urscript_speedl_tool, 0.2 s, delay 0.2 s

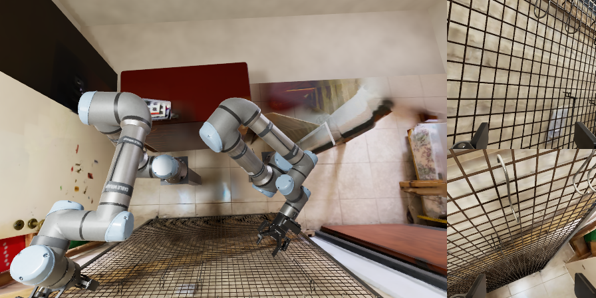R -473 811 -281, -16 89 -42, -95 -1 32, 88. L 178 1027 -235, -59 -2 -80, -78 -21 58, 88. Camera 2401, 0 98 20, 100 0 0

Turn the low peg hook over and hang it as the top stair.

speedl(in_tool([0.006, 0.007, 0.000, -0.01, 0.00, 0.02]), a=5) # right
rq_move(0) # right
speedl(in_tool([-0.026, 0.021, 0.021, 0.00, 0.11, 0.03]), a=5) # left
rq_move(0) # left
